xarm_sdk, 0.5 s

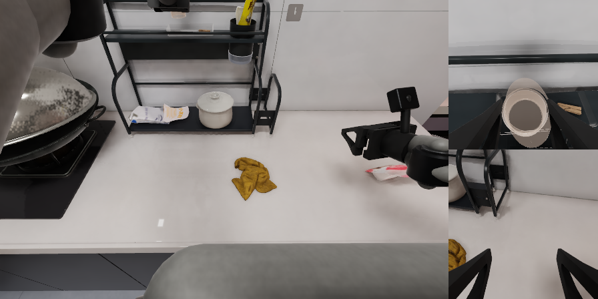R 439 -272 223, 89 17 -42, 19 -98 0, 66. L 753 192 423, 88 -2 -47, -3 -100 -1, 45. Base. Camera 62 58 550, 69 0 -72, 0 -100 0
right.set_servo_cartesian([438.6, -272.3, 222.7, -179.7, -65.2, 10.4])
right.set_gripper_position(626)
left.set_servo_cartesian([753.4, 192.2, 422.7, -178.8, -62.3, -2.9])
left.set_gripper_position(424)
base.move(0.0, 0.0, 0.0)

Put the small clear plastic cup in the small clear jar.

right.set_servo_cartesian([438.6, -272.3, 222.6, -179.6, -65.2, 10.2])
right.set_gripper_position(632)
left.set_servo_cartesian([773.5, 191.7, 388.9, -179.8, -61.8, -2.0])
left.set_gripper_position(376)
